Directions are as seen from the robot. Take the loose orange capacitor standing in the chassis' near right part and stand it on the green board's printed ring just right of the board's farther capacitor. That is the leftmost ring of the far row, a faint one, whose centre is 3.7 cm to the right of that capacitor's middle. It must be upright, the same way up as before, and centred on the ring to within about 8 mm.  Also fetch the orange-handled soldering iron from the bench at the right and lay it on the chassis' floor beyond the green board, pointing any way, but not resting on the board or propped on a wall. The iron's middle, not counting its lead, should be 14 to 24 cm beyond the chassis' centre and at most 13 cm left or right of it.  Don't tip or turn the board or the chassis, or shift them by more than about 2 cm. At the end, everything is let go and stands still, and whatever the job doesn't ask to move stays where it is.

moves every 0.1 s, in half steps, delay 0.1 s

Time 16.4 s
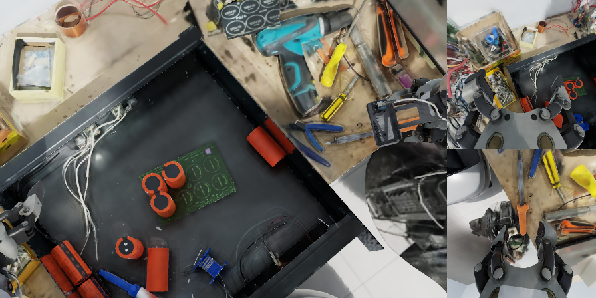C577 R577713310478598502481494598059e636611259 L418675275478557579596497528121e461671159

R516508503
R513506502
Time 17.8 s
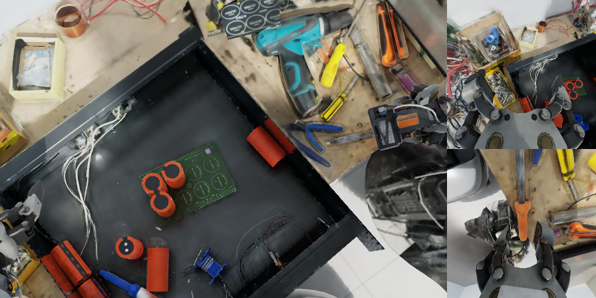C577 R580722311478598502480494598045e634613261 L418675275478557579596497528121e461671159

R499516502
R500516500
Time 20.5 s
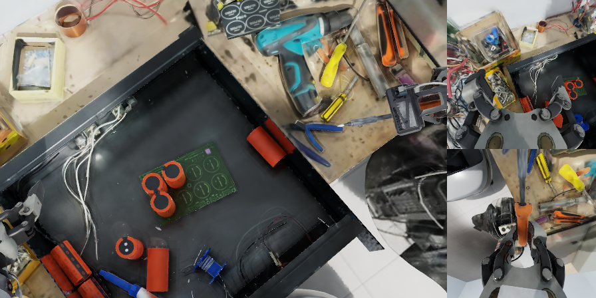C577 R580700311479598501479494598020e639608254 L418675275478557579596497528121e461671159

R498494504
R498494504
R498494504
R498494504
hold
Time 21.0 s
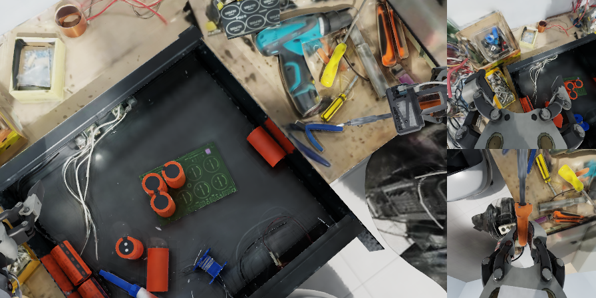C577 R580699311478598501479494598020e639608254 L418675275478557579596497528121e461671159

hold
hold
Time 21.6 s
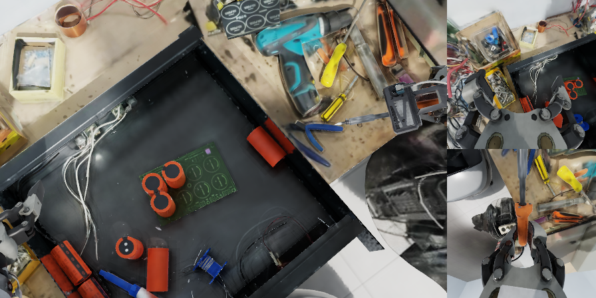C577 R577699311479598501479494598020e639608255 L418675275478557579596497528121e461671159

R420500499502490501490
R419498498500488500490
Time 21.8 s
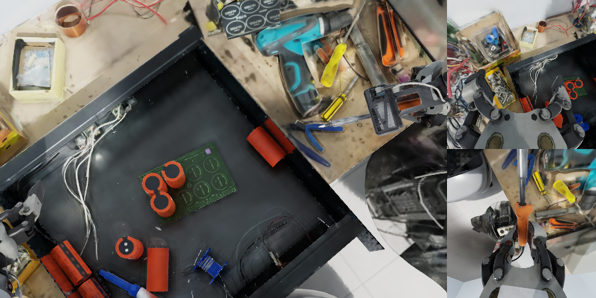C577 R570699312479598501476493597020e636610259 L418675275478557579596497528121e461671159

R449498500500492500490
R448500501501494503490
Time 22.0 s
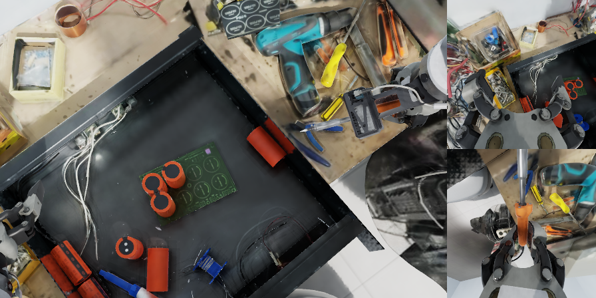C577 R562699311478598500472494596020e633611263 L418675275478557579596497528121e461671159

R437502501500494500490
R421500497500490500490
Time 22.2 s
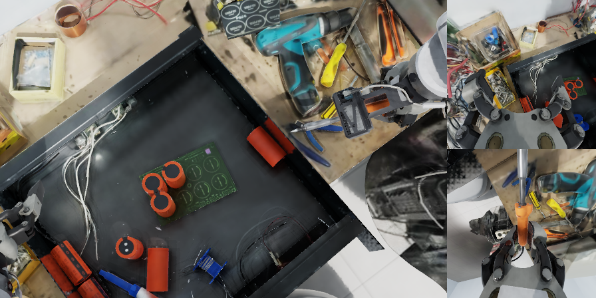C577 R558699311479598500471493596020e631611266 L418675275478557579596497528121e461671159

R446498500502492501490
R449500500500492500490
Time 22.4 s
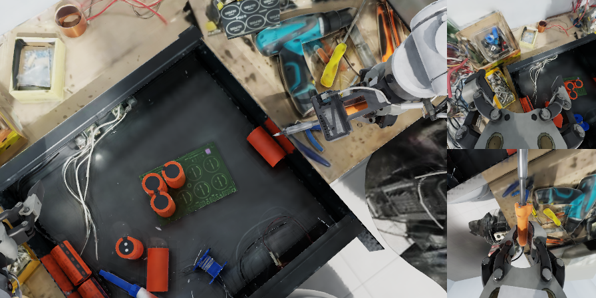C577 R551699311478598500468493595020e627613270 L418675275478557579596497528121e461671159

R439502501500494500490
R420500499499490502490
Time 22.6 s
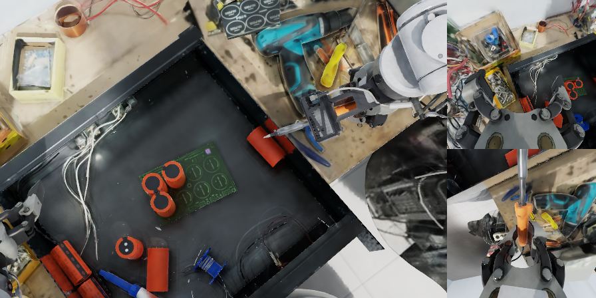C577 R547699311479598499466494594020e624613272 L418675275478557579596497528121e461671159

R449500500500494500490
R448498501502494501490
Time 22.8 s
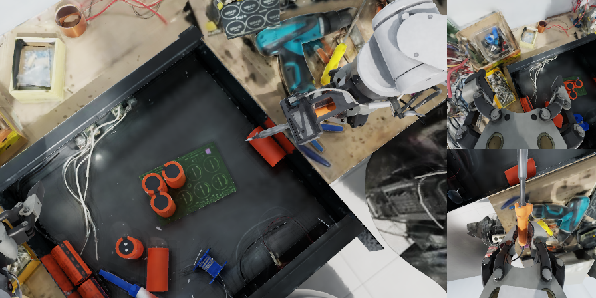C577 R540699311478598498464494593020e620614276 L418675275478557579596497528121e461671159

R437500502500492500490
R420500499500490500490
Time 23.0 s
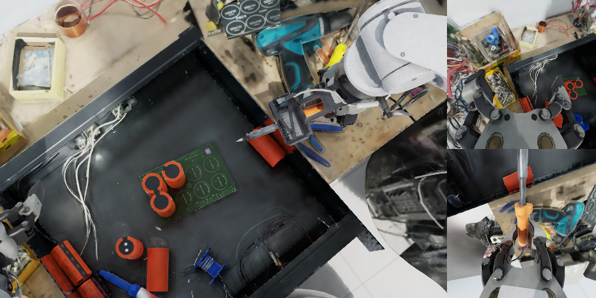C577 R534699311479598498461494592020e615615279 L418675275478557579596497528121e461671159

R447500499502494501490
R447500499500494500490
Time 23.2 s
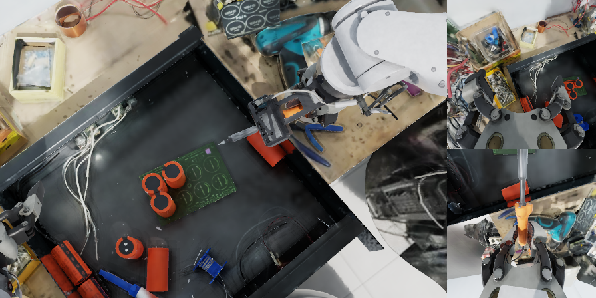C577 R529699311479598497459493591020e611616281 L418675275478557579596497528121e461671159

R437500501500492500490
R420498499499490502490
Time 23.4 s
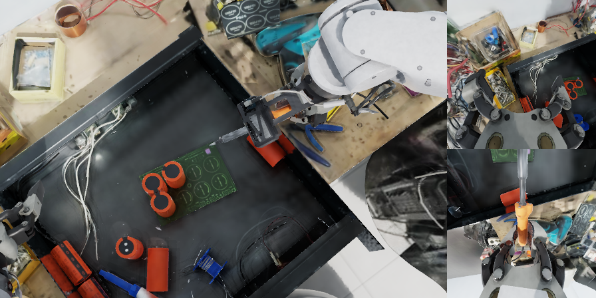C577 R524699311479598497457494590020e607616283 L418675275478557579596497528121e461671159

R447500499500494500490
R449500500502494501490
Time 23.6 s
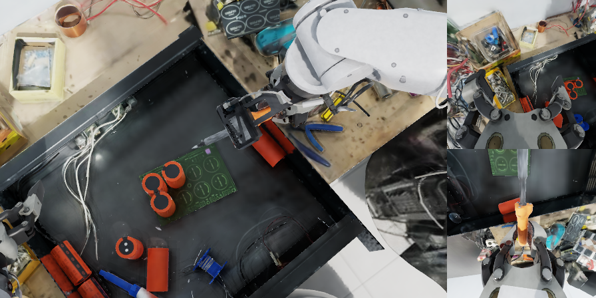C577 R517699311479598496455494589020e602617286 L418675275478557579596497528121e461671159

R436500500500492500490
R421498497500490500490
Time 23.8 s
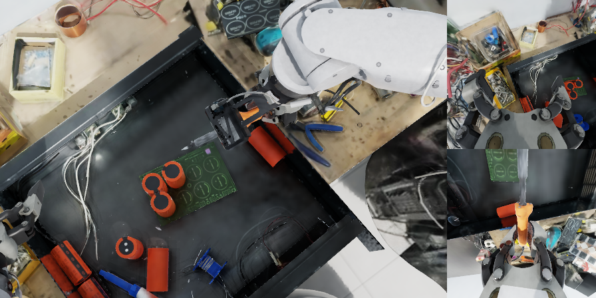C577 R512699311479598496453494588020e597618287 L418675275478557579596497528121e461671159

R447498499
R450500498500494500490
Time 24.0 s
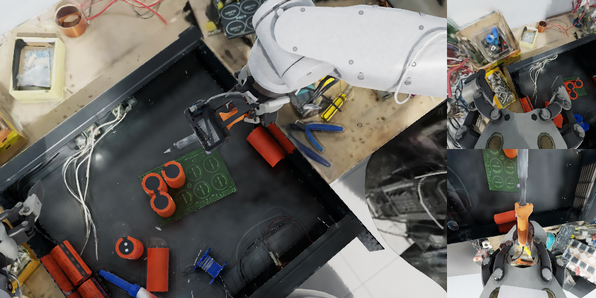C577 R505699311479598495450494587020e591618289 L418675275478557579596497528121e461671159

R437502501500494500490
R419498496500492500490
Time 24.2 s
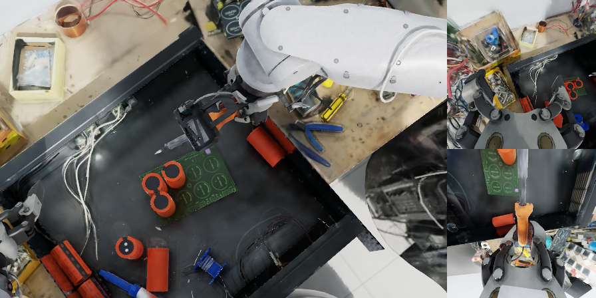C577 R501699311479598495449494586020e586618290 L418675275478557579596497528121e461671159

R446498496499494502490
R448498497502494501490
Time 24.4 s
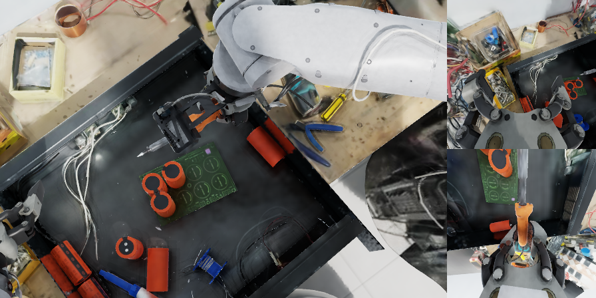C577 R494699310479598494447494584020e580619290 L418675275478557579596497528121e461671159

R437502501502492501490
R420500494500490500490
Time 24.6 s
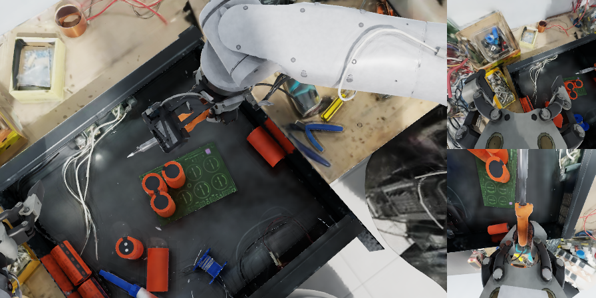C577 R489698311479598494445493583020e575619290 L418675275478557579596497528121e461671159

R446500496
R446502496500494500490
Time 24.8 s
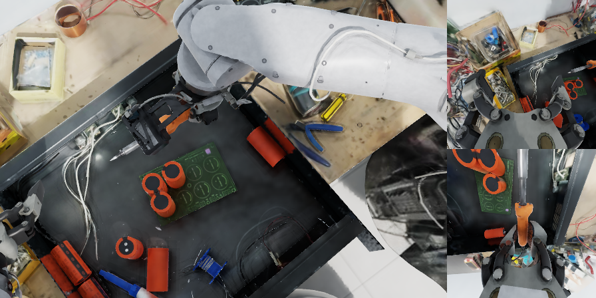C577 R483698310480598494443493582020e568619290 L418675275478557579596497528121e461671159

R436506500500492500490
R420506494499492502490
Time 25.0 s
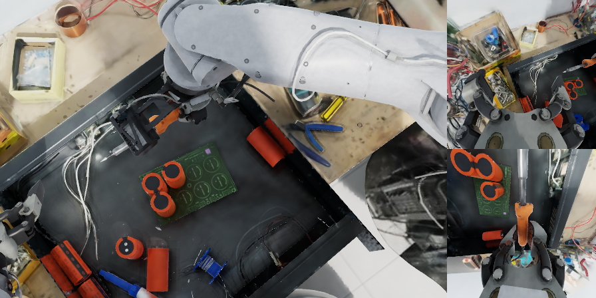C577 R478699311480598493441493580020e563620289 L418675275478557579596497528121e461671159

R448506492
R470532494500496500490
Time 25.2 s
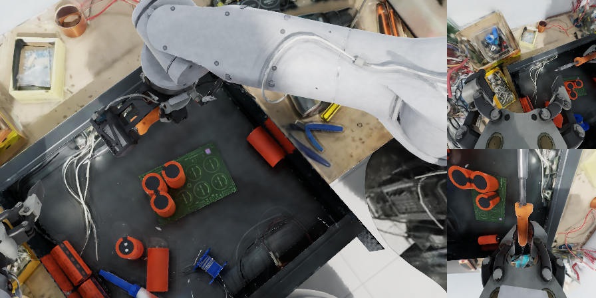C577 R471699311479598492439493579020e555620287 L418675275478557579596497528121e461671159

R479560498e457516479
R478574491e451520474
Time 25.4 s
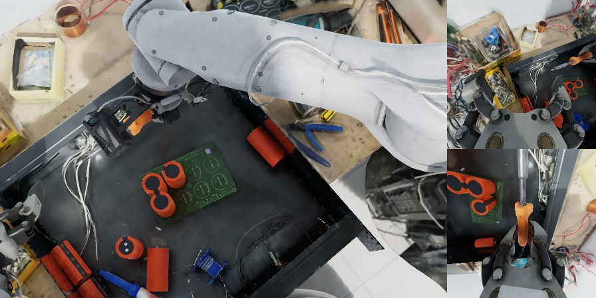C577 R468702311479597492438493578020e551621285 L418675275478557579596497528121e461671159

R489570495
R498562495
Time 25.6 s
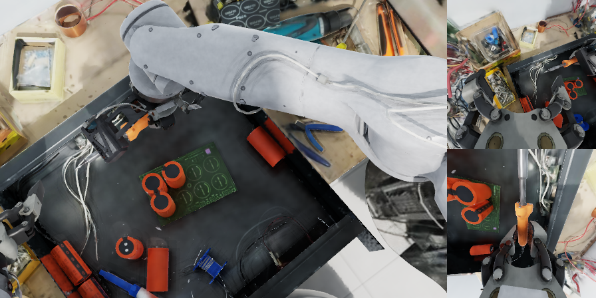C577 R466709311479597492438493578020e547623283 L418675275478557579596497528121e461671159

R503554495
R501544494
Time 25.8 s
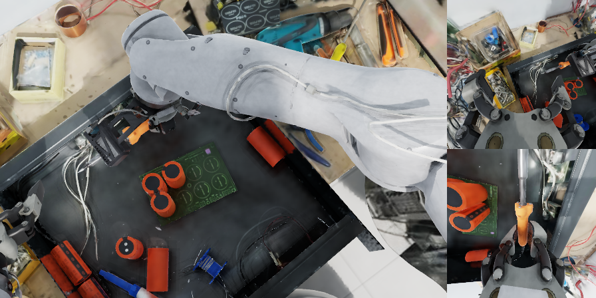C577 R466714311479598493438493578020e545626281 L418675275478557579596497528121e461671159

R501536494
R501522494
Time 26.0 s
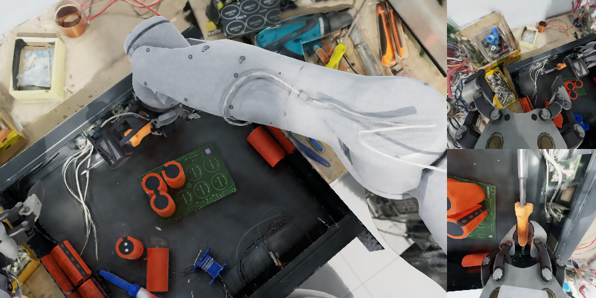C577 R466718311479598492438493578020e543627280 L418675275478557579596497528121e461671159

R500520496e486496493
R499520497e482496491
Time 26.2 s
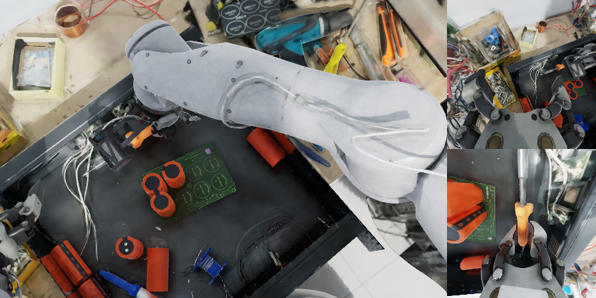C577 R466721309479597491438494578020e542628278 L418675275478557579596497528121e461671159

R503516504
R501514503
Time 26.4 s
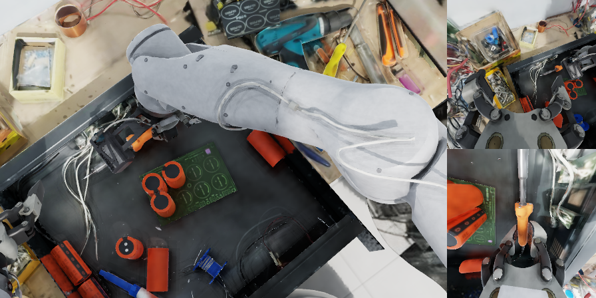C577 R466722310480598492438494578020e541628278 L418675275478557579596497528121e461671159

R498516499
R499520497
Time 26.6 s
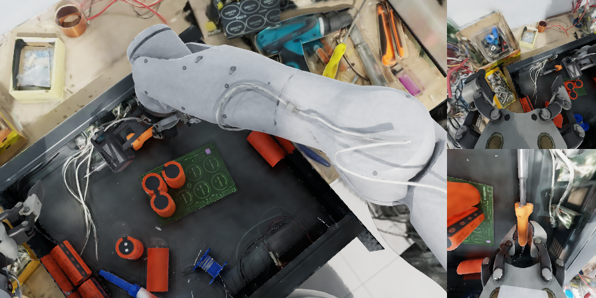C577 R466723311479598492438493578020e540628277 L418675275478557579596497528121e461671159

R500514496
R502508496500498500519
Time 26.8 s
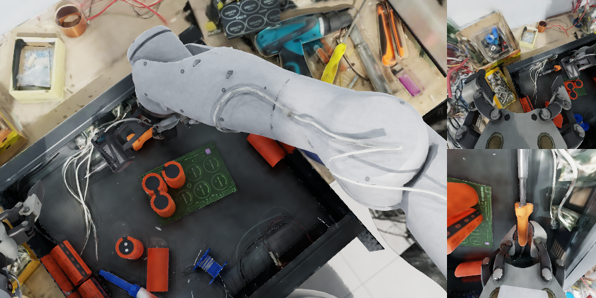C577 R466724310479598492438493578020e539629276 L418675275478557579596497528121e461671159

R501504498500498500519
R501504498501500498516
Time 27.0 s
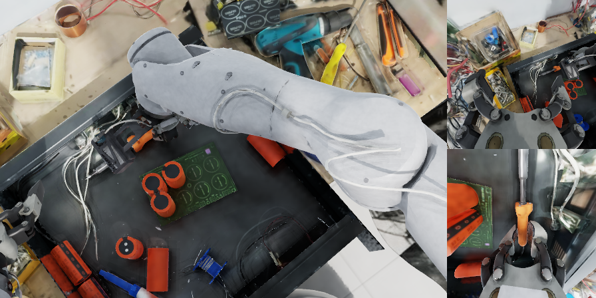C577 R466725310479597492437493578028e539629276 L418675275478557579596497528121e461671159

R503504499
R499504497
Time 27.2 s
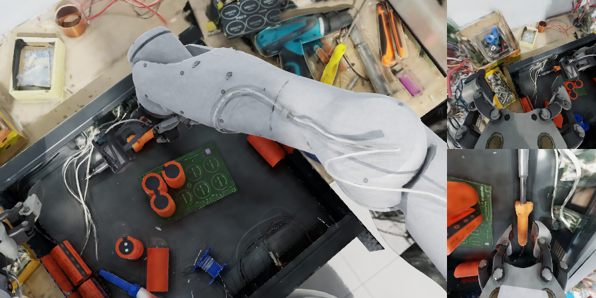C577 R466725310480598492438493578037e539629276 L418675275478557579596497528121e461671159

R499504497
R499504497
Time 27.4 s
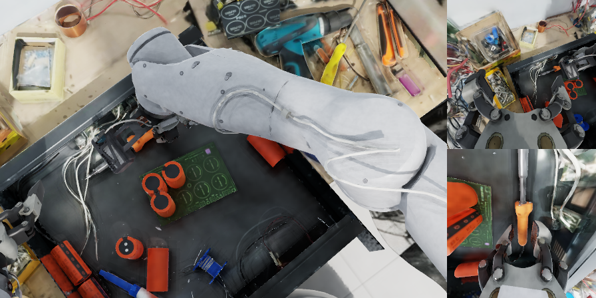C577 R466725311480598493438493578038e539629276 L418675275478557579596497528121e461671159

R502504496
R502504496
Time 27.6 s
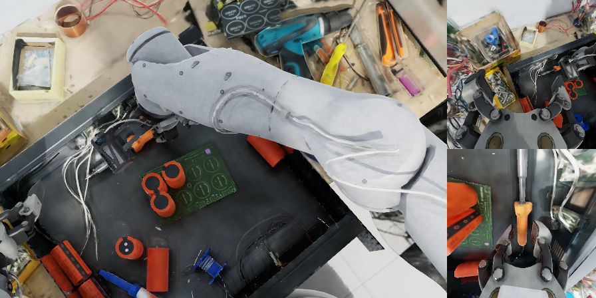C577 R466724310480598492438493578038e538629276 L418675275478557579596497528121e461671159

R502504496
R503504499
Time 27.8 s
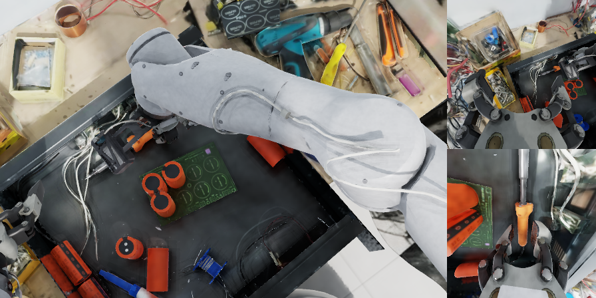C577 R466725310480598492437493578038e539629276 L418675275478557579596497528121e461671159

R503504499
hold
